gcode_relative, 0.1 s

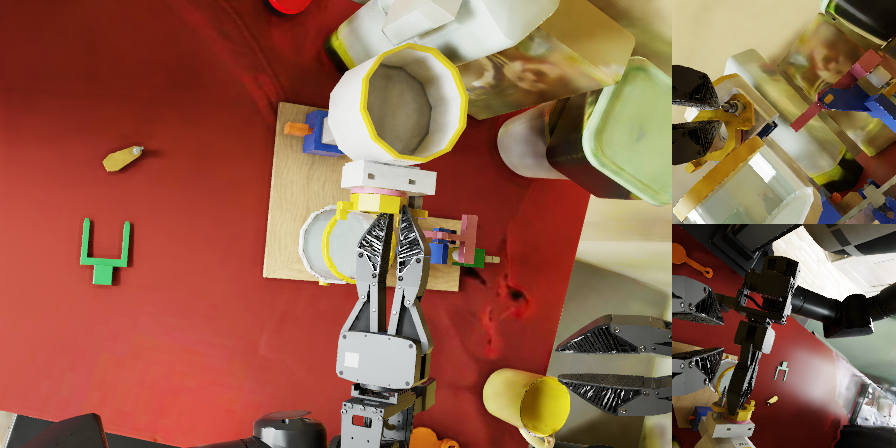R 384 -106 344, -26 63 -73, 87 47 10, 23. L 477 34 216, 98 21 2, -14 70 -70, 10. Camera 366 336 868, 12 -35 -93, 28 -89 37

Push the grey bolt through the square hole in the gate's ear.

T1 G91 G1 X0.0 Y0.0 Z0.0 A0.0 B0.0 C0.0 S23.3
T2 G91 G1 X1.6 Y0.2 Z0.3 A0.0 B0.0 C0.0 S0.0
